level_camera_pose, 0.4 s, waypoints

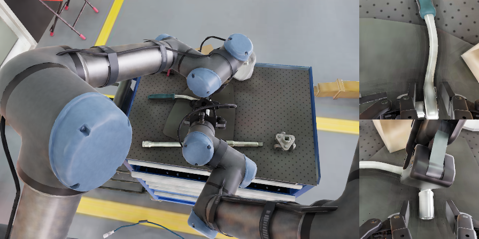R 27 790 438, 11 70 70, 99 -1 -15, 48. L 13 787 507, -33 94 9, 26 0 97, 36. Camera 816, -8 88 48, 100 9 0
R507697360511570570599499485048 L503697377467594509526500597036

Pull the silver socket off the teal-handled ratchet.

R507698361510571570599500485019 L502699377467594509525500597018
